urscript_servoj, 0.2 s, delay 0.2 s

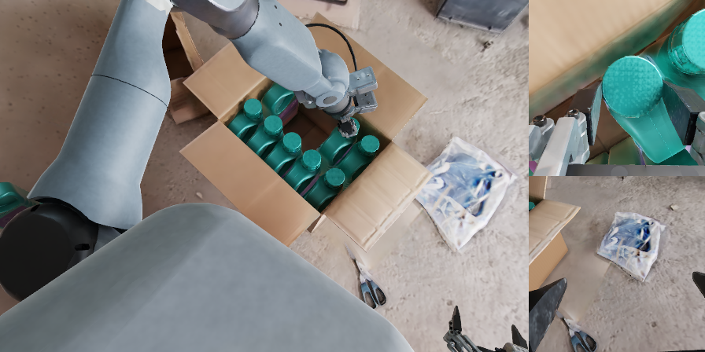R joints -123 68 71 136 27 -27 -30, 300 -328 386, 79 22 -58, 29 -96 2, 101. L joints 143 72 -59 -83 -121 15 -3, 556 85 221, 27 -23 -93, -66 -75 0, 47. Camera 82 8 1184, 24 17 -96, 58 -81 0
servoj([-2.1405, 1.1914, 1.2318, 2.3787, 0.4768, -0.4723, -0.5155]) # right
rq_move(0) # right
servoj([2.4873, 1.2556, -1.0367, -1.4410, -2.1193, 0.2630, -0.0610]) # left
rq_move(138) # left

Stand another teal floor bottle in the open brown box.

servoj([2.4882, 1.2560, -1.0378, -1.4378, -2.1205, 0.2679, -0.0543]) # left
rq_move(69) # left
